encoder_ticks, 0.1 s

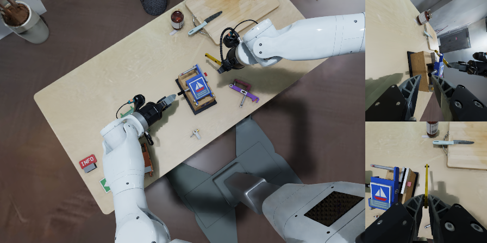R joints 17 -60 -36 -89 155 29 -43, 506 -103 145, 29 7 -95, 12 -99 -4, 6. L joints 30 -45 -7 -56 -107 48 -40, 514 122 106, 20 -89 -42, -16 -45 88, 22. Camera 304 207 903, 14 -9 -99, -52 -85 0
2241,1369,1642,1035,3814,2382,1557,6,2393,1532,1972,1414,833,2589,1595,22

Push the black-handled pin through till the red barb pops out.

2228,1266,1668,1151,3930,2406,1486,0,2365,1534,2027,1413,803,2572,1587,23
